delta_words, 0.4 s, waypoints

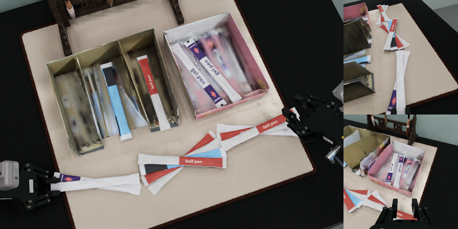R 228 877 317, -61 47 64, 72 0 69, 28. L -233 979 186, 76 64 12, 10 7 -99, 17. Camera 1000, 0 95 33, 100 0 0

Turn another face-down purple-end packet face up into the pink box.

R right 0 tipaway 0 open 1 L right 12 up 19 tipnear 2 ccw 1 tipright 3 close 6
